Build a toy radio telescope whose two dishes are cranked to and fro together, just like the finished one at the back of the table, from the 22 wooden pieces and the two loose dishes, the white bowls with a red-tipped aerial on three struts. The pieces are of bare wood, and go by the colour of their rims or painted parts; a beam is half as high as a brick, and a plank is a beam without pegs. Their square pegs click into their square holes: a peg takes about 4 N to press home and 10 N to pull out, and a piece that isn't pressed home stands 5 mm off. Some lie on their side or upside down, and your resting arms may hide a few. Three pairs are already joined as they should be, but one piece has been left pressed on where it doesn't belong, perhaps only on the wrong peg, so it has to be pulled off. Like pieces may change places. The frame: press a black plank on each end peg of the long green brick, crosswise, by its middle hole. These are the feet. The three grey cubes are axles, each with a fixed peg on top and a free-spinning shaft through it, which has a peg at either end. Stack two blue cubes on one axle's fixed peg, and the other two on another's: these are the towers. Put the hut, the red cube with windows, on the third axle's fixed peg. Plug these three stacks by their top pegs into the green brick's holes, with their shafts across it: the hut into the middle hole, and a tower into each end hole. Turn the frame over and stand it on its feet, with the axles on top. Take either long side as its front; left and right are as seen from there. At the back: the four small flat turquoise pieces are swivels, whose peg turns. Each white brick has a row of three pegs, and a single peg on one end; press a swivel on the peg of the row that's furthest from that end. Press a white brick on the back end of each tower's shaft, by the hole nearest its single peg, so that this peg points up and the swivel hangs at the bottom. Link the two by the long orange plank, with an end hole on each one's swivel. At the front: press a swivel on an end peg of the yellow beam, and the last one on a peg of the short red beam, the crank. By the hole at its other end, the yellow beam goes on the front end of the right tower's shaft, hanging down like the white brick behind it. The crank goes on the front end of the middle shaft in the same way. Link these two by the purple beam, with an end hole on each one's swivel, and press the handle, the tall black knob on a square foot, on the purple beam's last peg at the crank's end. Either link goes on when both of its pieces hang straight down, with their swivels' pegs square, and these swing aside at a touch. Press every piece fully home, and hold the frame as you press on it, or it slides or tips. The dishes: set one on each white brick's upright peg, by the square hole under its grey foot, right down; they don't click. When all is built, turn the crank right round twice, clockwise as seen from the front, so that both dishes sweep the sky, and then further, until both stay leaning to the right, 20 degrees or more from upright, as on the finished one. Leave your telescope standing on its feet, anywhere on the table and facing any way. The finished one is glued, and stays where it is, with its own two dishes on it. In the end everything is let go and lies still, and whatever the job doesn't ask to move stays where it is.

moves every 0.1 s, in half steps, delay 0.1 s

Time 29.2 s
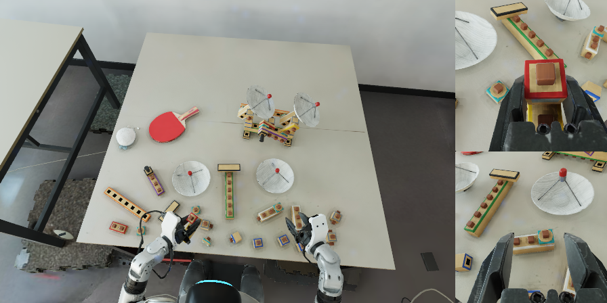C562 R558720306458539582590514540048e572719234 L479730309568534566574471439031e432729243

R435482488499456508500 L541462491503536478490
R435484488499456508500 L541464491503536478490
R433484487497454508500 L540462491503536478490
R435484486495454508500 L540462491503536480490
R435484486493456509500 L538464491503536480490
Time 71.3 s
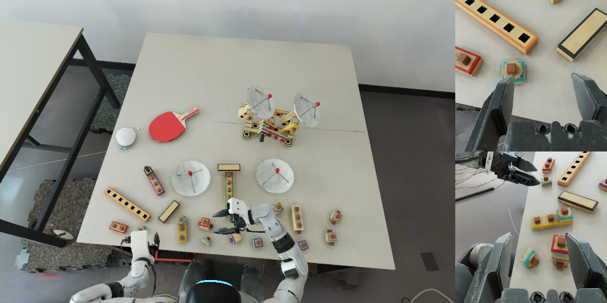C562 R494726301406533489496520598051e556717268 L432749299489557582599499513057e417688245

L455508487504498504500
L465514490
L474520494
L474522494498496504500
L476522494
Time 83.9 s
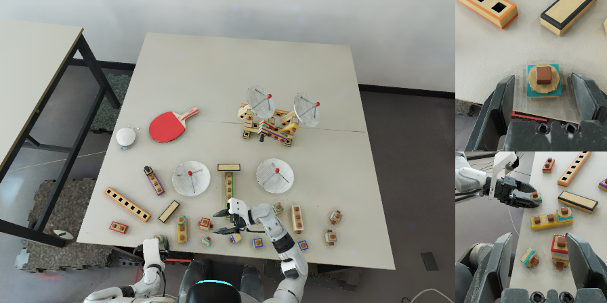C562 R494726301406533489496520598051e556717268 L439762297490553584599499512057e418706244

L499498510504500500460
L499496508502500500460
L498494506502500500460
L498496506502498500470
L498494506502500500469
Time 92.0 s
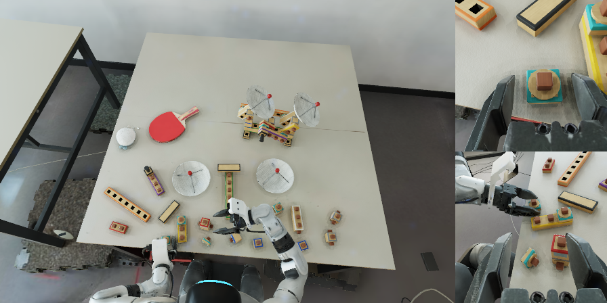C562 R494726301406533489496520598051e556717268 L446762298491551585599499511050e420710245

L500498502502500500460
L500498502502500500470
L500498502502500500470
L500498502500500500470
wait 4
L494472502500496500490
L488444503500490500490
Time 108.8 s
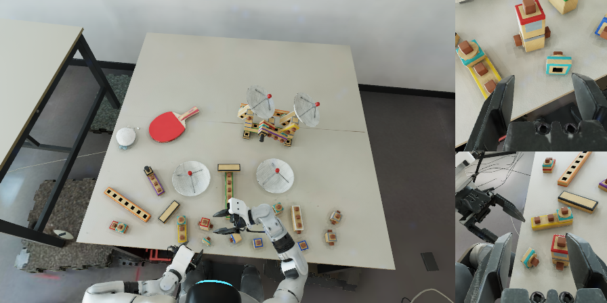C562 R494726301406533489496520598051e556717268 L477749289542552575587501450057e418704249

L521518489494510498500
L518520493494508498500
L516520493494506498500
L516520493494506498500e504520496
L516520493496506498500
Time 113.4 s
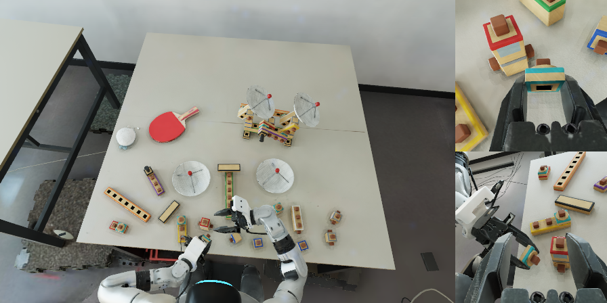C562 R494725303404527494501527596051e556718267 L487753296549549572582500443031e423713254

R507496514483516515500 L502424524524506496490
R507492516481518519500 L504424530532510496490
R507490520479518521500 L504422536538512495490
R505494514483514515500 L506444528530510496490
R507494514483514517500 L504448530532510498490
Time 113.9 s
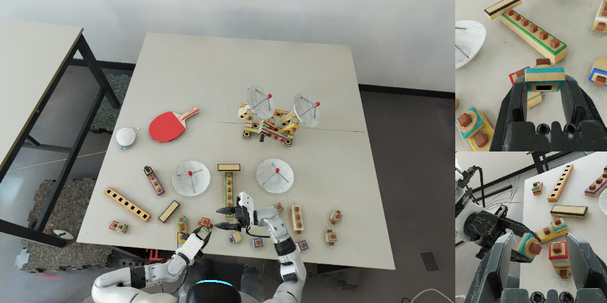C562 R496724306401515503509539592051e555721265 L487739302554533577579509440031e421708255

R507494516479518519500 L502446536538512497490
R507492520476520524500 L501442546546512497490
R507492520476520524500 L499450544546512497490
R507494514483514515500 L500466530532508498490
R507494512485512515500 L500470528532508498490
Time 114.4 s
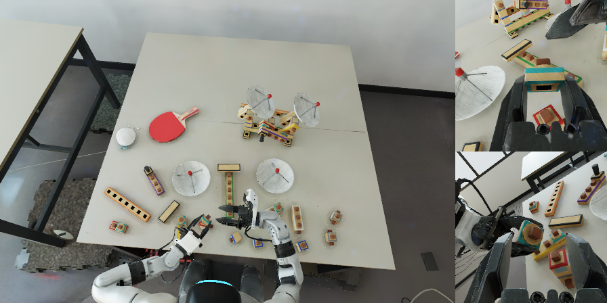C562 R497723310401502515514554583051e554724262 L488729309561511578575524438031e422707256

R505496510485512515500 L502474528532508496490
R505496512483514515500 L500476532532508498490
R497496510487510511500 L498482526528508498490
R488496507492504507500 L497488522522506499490
R484498503494502506500 L497490520520504499490
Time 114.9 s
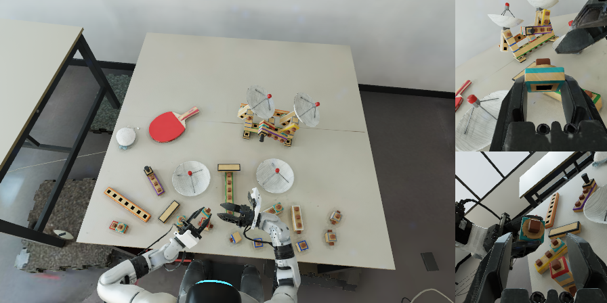C562 R498722313403495525516563576051e552726261 L488726314566495575572534439031e424711258

R484498505494502504500 L497492518518504499490
R482498505494502504500 L497490518520504499490
R484500505496502504500 L499490518518504499490
R488500501 L499490514512502501490
R494498498 L497492508506500502490
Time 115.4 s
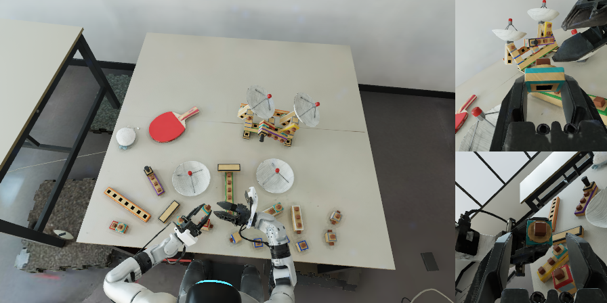C562 R495722314404493527516566574051e549727261 L488726317569486571570540441031e426714260

R496498498 L498492506
R496500496 L496492506
R496500496 L496492506
R496500496 L496492506
R496500496 L496494504
R496500496 L498496502
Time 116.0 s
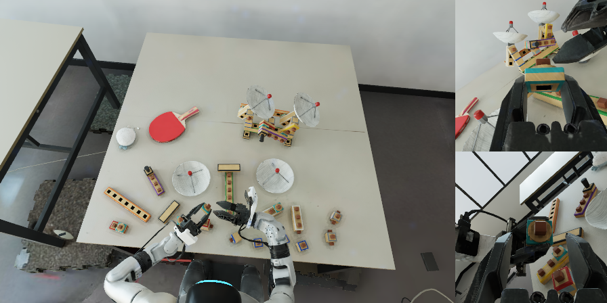C562 R495722315404493528516566574051e549727262 L488725318569485571569541441031e426714260

hold
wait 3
R486504503
R476508504498500498500
R472510506
R476512508
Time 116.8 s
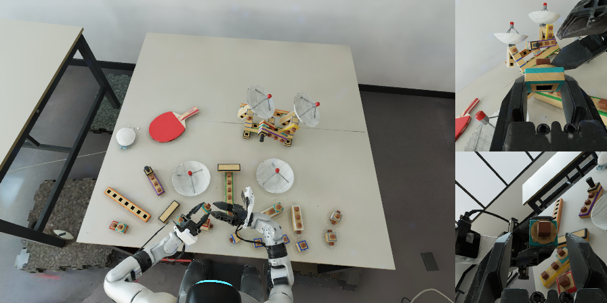C562 R492722314404492527515566573051e547728262 L488725318569484571570542441031e426714260

R484508505
R488508507
R486506505
R484506505
R484508505
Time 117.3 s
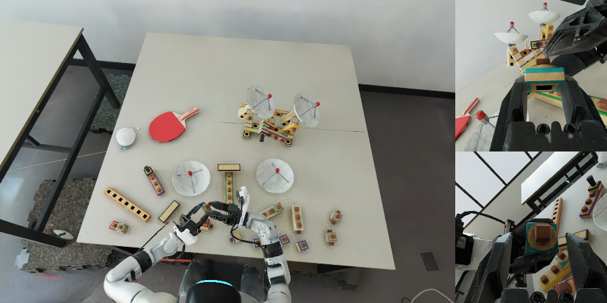C562 R488723315404492527515567573051e545728263 L488725318569485571570542442031e426714260

R486508505500502496500
R492506505500502496460
R496504504500500498460
R498502502500500498462
R498502500500498498470
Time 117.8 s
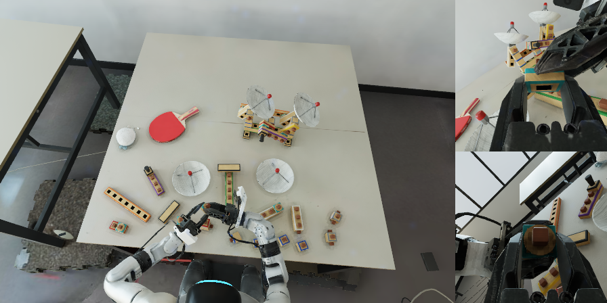C562 R486724316404493528516567572031e543728263 L488725318569485571570542442031e426714260

R498500500500500498470
R498500500500500498470
hold
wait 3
L500500500500500500521
L500500500500500500521
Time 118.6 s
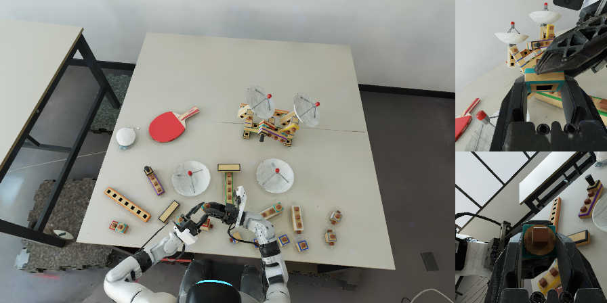C562 R486724316404494528517567572031e543728263 L488725318569484571570542442032e426714260

L500500500500500500518
hold
hold
hold
hold
R530506504501510492490 L489506489
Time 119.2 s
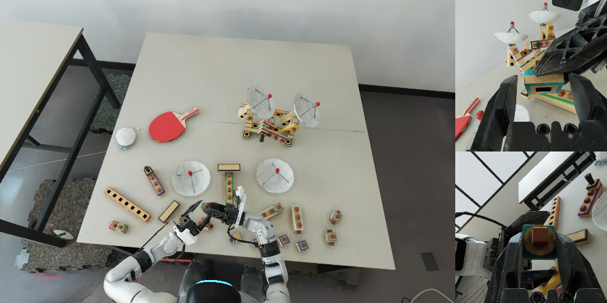C562 R486724316404494528517567572031e544728263 L488725318569485571570542442051e426714260

R561512506501518482490 L480514477
R565510506499520482490 L478512473
R567510508499522482490 L494516476494504500500
R573512507499524480490 L510522473488510503500
R569512507499522482490 L516524473486512505500
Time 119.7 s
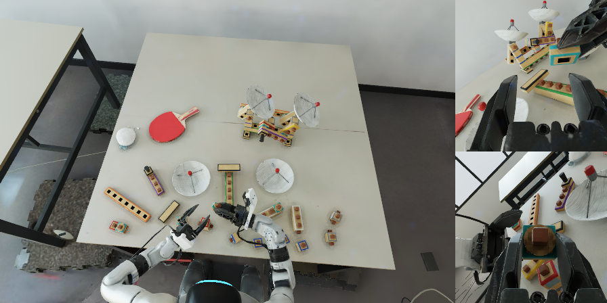C562 R497726317408506540534563569031e549729259 L485727314570485570569542440051e425714258

R569512505499522482490 L531526482480512507500
R575514507499526478490 L545524489477514510500
R569514507499524480490 L546520493476512508500
R569512507499524480490 L550522495476514508500
R579514509499526480490 L558522498475514510500
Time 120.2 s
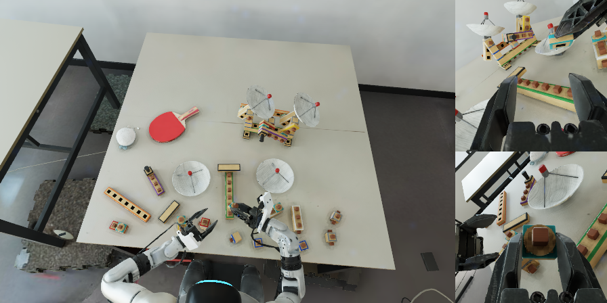C562 R511729318419520555555556562031e556728254 L493730311577498564560538429051e425713260

R573514507499524480490 L554518500476514508500
R573514507499524480490 L554520500475514510500
R581516507501526478490 L556522500475514510500
R577518507499524478490 L554518498479514509500
R579516509501526478490 L552520498477514510500
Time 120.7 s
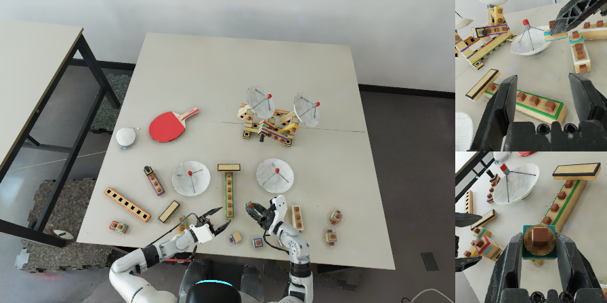C562 R526732319433531567572546551031e561727249 L506732312583512554549529418051e430713267

R585518510500528476490 L556520500475514512500
R581518507499526478490 L550518501477512510500
R583514508501526478490 L548520503477512512500
R587516508500528476490 L554520504477514512500
R581516507499526478490 L550516503479512509500
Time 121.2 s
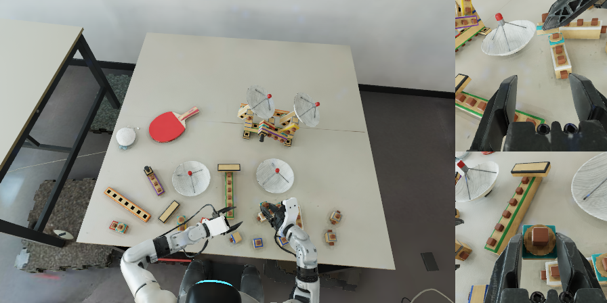C562 R540735320450540577586534538031e564726246 L518734313587525543539519410051e437713274

R585516506499528478490 L546518505479512509500
R593518506498530476490 L552516504477514510500
R584516504499528478490 L551512507481512509500
R587516506498528476490 L549514507479510511500
R588516504498528476490 L548514505479512509500
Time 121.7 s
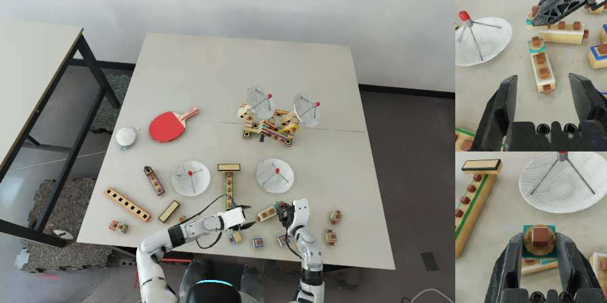C562 R554738322470546583595520523031e566724244 L530737313589536528528508404051e449711281

R588516502498528476490 L549512507479512509500e559496516
R574520501499524480490 L541510509483510509500
R562522500499520484490 L537504510486508507500
R552522498499516486490 L531502512490506507500
R542522497499512488490 L525502508490504505500
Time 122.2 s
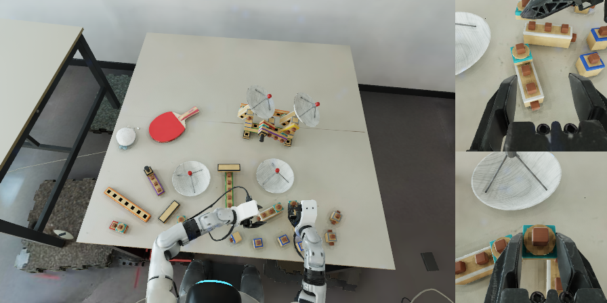C562 R567741324489549587599508509031e567724243 L540739314588545515518496402051e461710284

R536518498499510490490 L521500509492504503500
R534516496497510492490 L518498505492504503500
R526512494498508494490 L514496503
R520514495498506496490 L508496503
R516514495498506496490 L504496502
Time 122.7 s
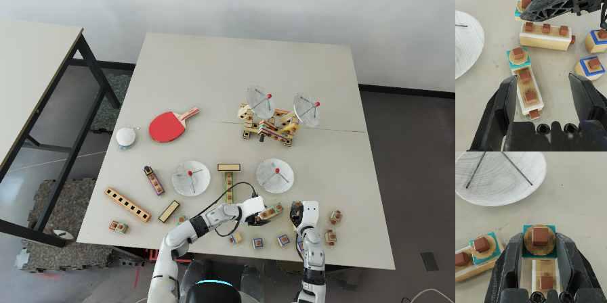C562 R570744324494549587600504505031e566724243 L543740315587548510516491402051e467709285

R518516495498504496490 L506494500
R516514495 L506492498
R518514493 L506492498
R516512493 L506494498
R514510493 L504496498
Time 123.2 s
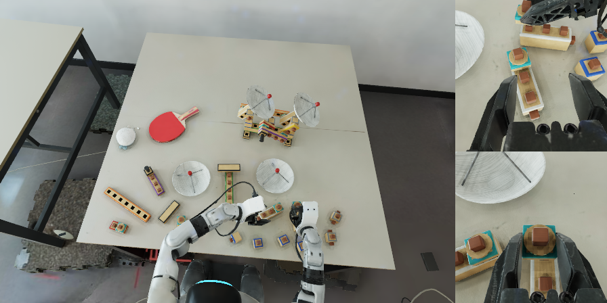C562 R571746324495549587600503504031e566725243 L543740315587548509516491402051e467708285

R514508495
R514506493
R516506493
R514504495
R512500497
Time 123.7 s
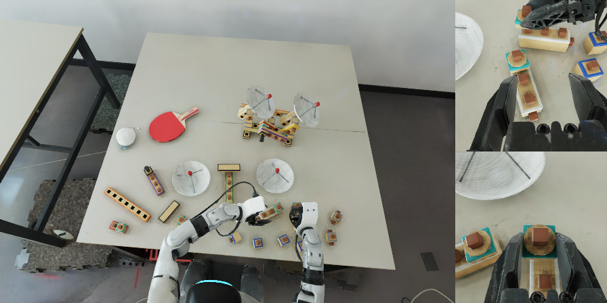C562 R571747324495549587600503504031e566725243 L544740314587548509515491402051e467708285

R510500497
R506500498
R504500498
hold
hold
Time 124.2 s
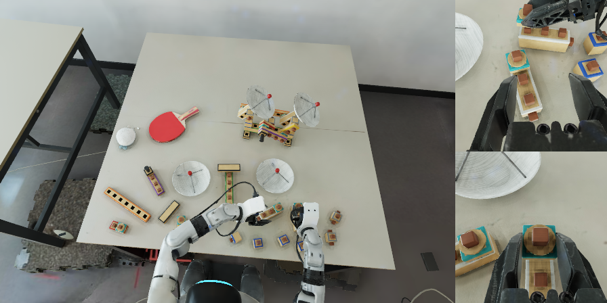C562 R572747323496550587600502503031e566725242 L544740314587548509515491402051e467708285

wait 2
R500502500
R502502500
R502504500
R502506500
R500506500
R498508500
R496510500
R496510500
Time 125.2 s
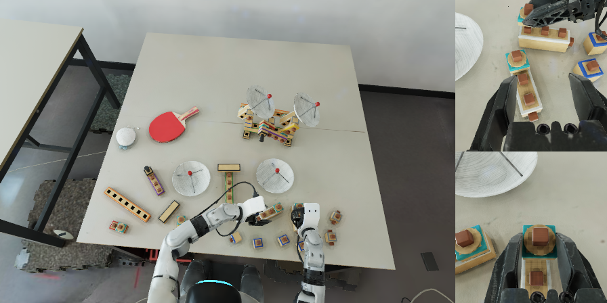C562 R573748323497550587600502502031e566725242 L544740314587548509515491402051e467708285

R496508500
R496506500
R496504500
R494504500
R494504500
R496502500
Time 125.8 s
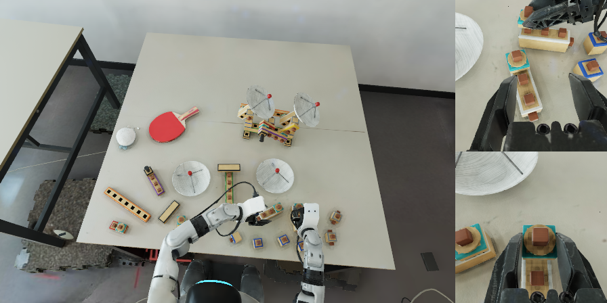C562 R573748323497550587600502502031e566725242 L544740314587548509515491402051e467708285

R498502500
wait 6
R500502502
R500504502
R500504500
R498502502
hold
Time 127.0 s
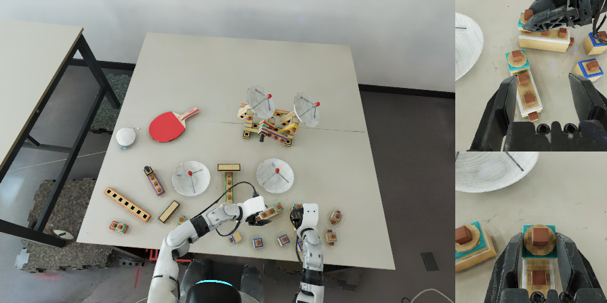C562 R573750323497550587600502502031e565725242 L544740314587548509515491402051e467708285

hold
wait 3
R500500502
R500502500
R500502500
R500504500
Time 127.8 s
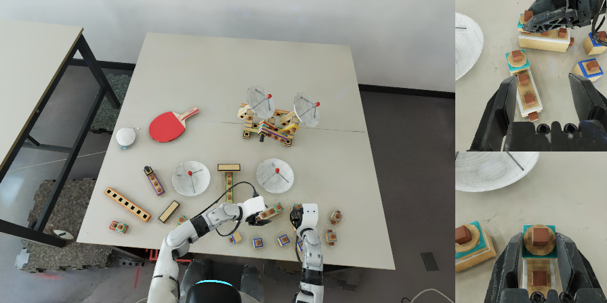C562 R573750323497550587600502502031e565726242 L544740314587548509516491402051e467708285

R500506500
R500504500
hold
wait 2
R500506498
R500512496498502500490
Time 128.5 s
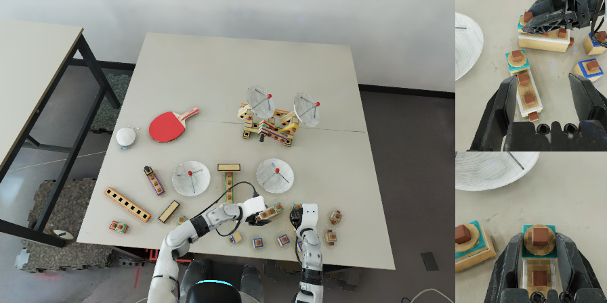C562 R573751323497550587600502503031e565726242 L544740314587548509516491402051e467708285

R500516496
R500518494
R502522494496500502490
R501526490494500502490
R501524490492502501490
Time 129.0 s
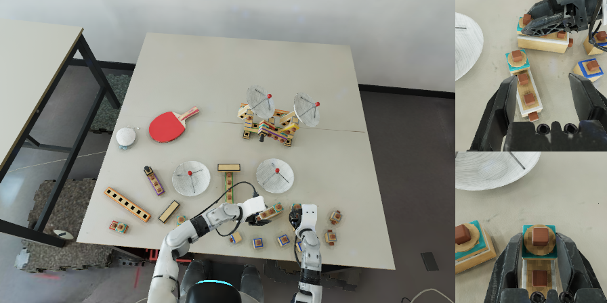C562 R572752324496548588600503503031e564726242 L544740314587548509516491402051e467708285

R499520490492502501490
R499520490492502501490
R499518490492500501490
R501518490492500501490
R501518490492500501490
R501516490494502500490
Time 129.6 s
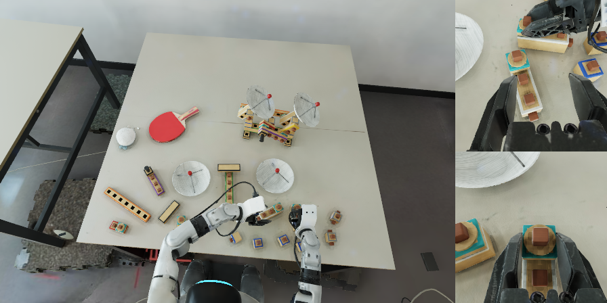C562 R572752324497549587600502503031e564727242 L544740314587548509516491402051e467708285

R501514492
R501512492
R500512494
R500510494
R500512494
R500512494
R500510494
R500510494
R500512494
R500510494
R500510494
R500512494496500502521
R500510494496500502521
R500508496496500502517
R499470516512498497500
R499472516512498497500
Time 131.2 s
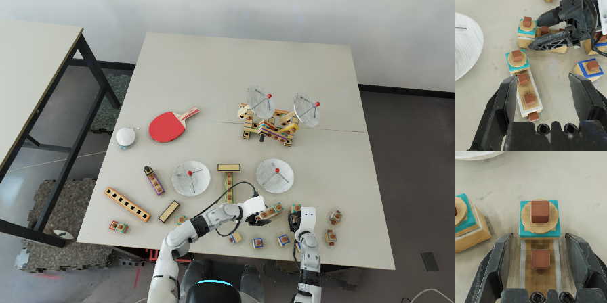C562 R572758321497555583600504501050e564727241 L544740314587548509516491402051e467708285

R503478512508500497500
R502488506
R501474488
R500458472502500500500
R500454448504494500500
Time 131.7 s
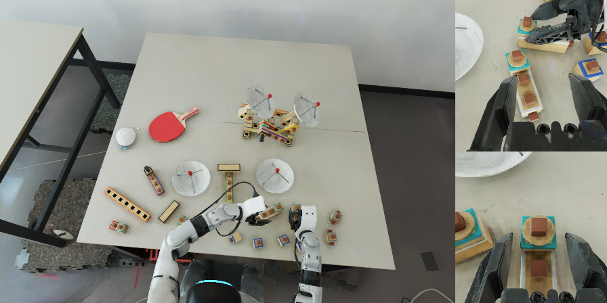C562 R573753321497552586600502502050e565726240 L544740314587548509516491402051e467708285

R500464434504488502500
R502468434504486502500
R502472434504484502507
R505480429504482500507
R507486423504482500500
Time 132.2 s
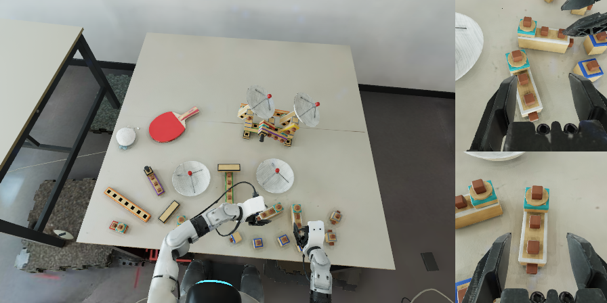C562 R574748306490552585599502510055e568723226 L544740314587548509516491402051e467708285

R507490427504482502500
R510494435504482500500
R510498445504484500500
R515502451502488498500
R513504459500492498500
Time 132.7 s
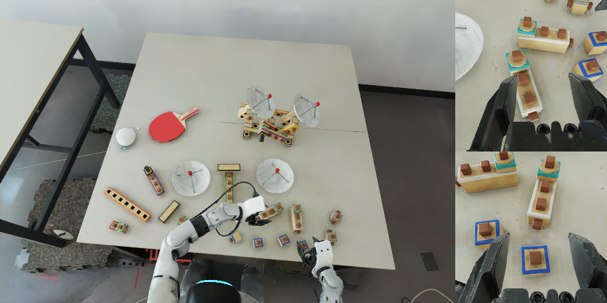C562 R575746291478550584597502524057e567718213 L544740314587548509516491402051e467708285

R510512471500496498500
R509518479500498500500
R507522483498498500500
R505526482
R503524484496498500500
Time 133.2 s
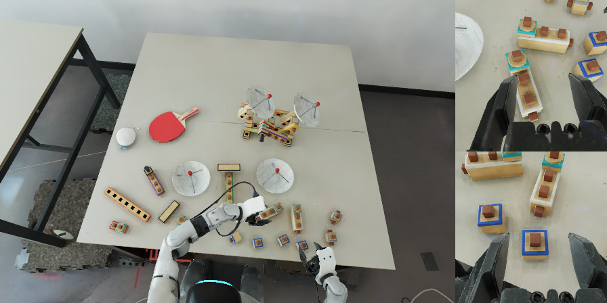C562 R576748287474549583596501529057e566718211 L544740314587548509516491402051e467708285

R503524484
R505524484496498500500
R505518486
R505512488
R503510490
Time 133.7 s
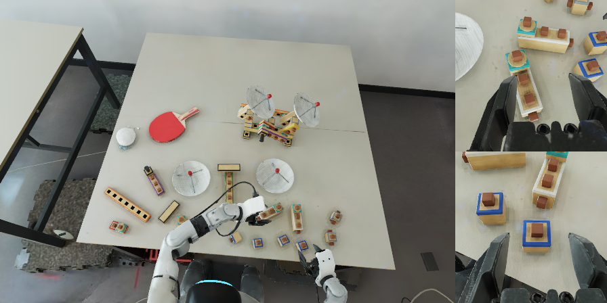C562 R576751285472549582595500532057e566718211 L544740314587548509516491402051e467708285

R503510492
R503510490
R503508492
R504506494
R504504496
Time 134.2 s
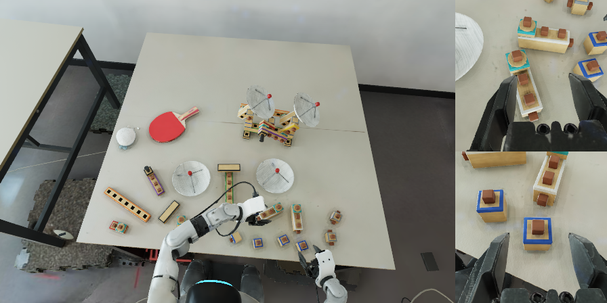C562 R576752285472550582595501532057e565718211 L544740314587548509516491402051e467708285

R502502496
hold
hold
hold
hold
